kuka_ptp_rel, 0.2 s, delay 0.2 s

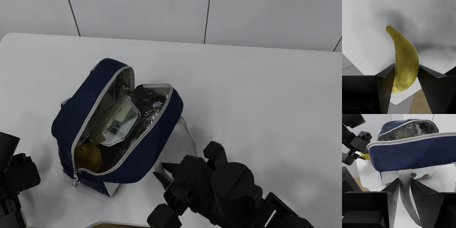R joints 54 69 20 28 0 -1, 210 -18 133, 55 76 -34, 81 -58 2, 16. L joints -15 54 27 -43 -21 51, 198 321 46, 39 28 -88, -78 -41 -48, 31. Camera -32 -49 673, 57 3 -82, 6 -100 0

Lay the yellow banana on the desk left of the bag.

R: GRIP(0.0)
L: PTP_REL {A1 0.42, A2 -0.17, A3 -0.81, A4 1.07, A5 0.33, A6 0.79}
L: GRIP(19.5)
